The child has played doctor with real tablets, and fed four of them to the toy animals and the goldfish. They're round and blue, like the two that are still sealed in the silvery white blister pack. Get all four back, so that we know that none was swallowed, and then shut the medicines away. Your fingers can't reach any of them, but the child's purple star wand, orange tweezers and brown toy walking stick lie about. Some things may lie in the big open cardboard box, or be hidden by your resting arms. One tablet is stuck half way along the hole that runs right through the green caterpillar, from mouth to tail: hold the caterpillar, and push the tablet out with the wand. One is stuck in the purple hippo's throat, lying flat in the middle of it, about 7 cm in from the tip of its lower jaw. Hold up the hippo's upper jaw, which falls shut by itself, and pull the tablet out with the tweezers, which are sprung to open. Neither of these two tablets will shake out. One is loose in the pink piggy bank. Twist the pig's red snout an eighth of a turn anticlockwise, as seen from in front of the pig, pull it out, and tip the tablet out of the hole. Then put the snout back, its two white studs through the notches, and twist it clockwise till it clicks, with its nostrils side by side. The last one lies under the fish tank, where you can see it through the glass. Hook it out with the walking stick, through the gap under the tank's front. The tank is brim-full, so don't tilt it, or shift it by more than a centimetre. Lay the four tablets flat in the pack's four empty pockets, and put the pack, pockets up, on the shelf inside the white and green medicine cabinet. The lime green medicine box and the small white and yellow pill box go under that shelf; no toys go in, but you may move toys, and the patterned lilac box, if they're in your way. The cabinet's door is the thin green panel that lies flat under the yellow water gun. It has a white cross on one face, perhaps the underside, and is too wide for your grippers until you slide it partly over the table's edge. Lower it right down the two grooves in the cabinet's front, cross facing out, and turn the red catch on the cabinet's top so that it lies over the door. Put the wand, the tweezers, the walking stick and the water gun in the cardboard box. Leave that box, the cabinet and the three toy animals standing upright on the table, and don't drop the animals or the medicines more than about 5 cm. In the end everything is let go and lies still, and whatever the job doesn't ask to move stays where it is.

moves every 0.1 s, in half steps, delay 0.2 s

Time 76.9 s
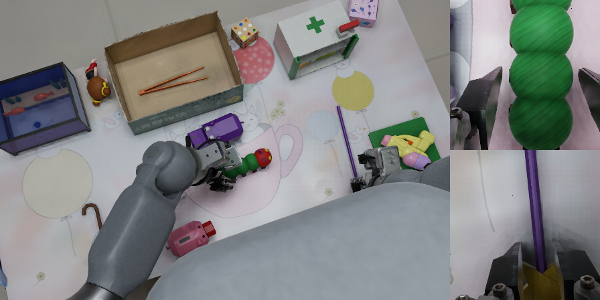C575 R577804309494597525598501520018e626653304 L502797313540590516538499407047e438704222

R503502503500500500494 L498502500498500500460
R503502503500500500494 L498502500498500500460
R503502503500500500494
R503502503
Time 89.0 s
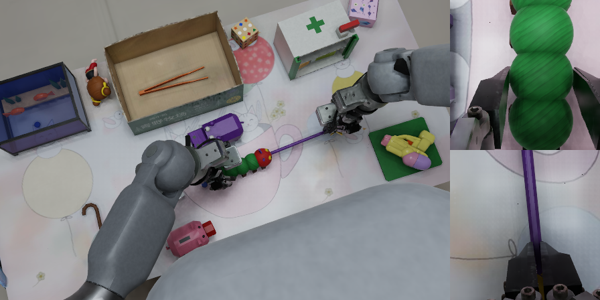C575 R560796339475596489462501593007e617647316 L502797313540590515538499407042e438704223

R530504503 L500500500500500502521
R528502503 L500500500500500502521
R534502504 L500500500502500500519
R528504503 L501498502502500500508
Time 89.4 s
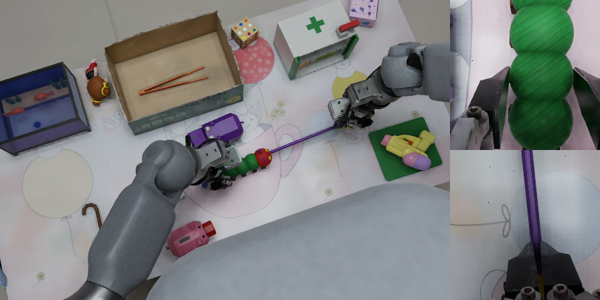C575 R566796341475596489462501593007e619646315 L501797313540591515538498407054e438704223

R522504503
R522502501
R522502501
R522502501
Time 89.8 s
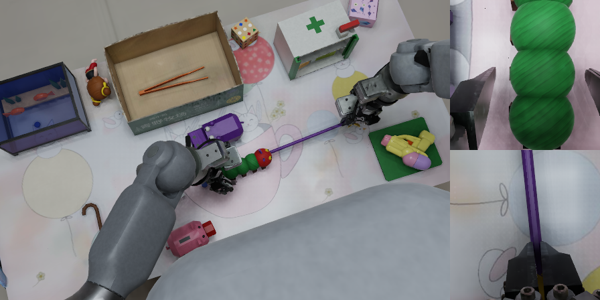C575 R569796343475596489462501593007e620646315 L501797313539591515538499407061e438704223

R518502500
R513502499
R509504496
R505504495
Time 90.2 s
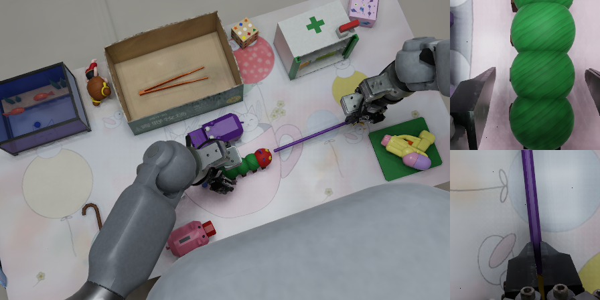C575 R572796343476596489463501593007e620645315 L501797314539591515538499407061e438704222

R505502495
R505502495
R505504495
R505504495
R505502495
R505502495
R503504495
R503504495
R503502495
R505502495
R503460497 L493468496
R500416498 L485436494
R471418516504500501494 L482434500502504500493
R446444526509500504494 L481448501501506502493
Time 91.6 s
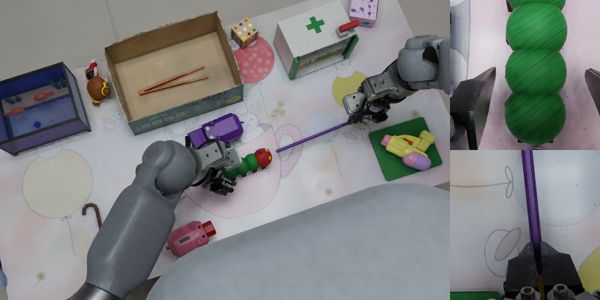C575 R573791343477597488462502593007e622643314 L501794312539591514538498407061e436704222

R430458526509498506494 L475458502501506504494
R457474516505498503494 L484472504e501500494
R456480520505500503494 L483484502501506504486e509504496
R445480523508500502494 L485490494499508506487
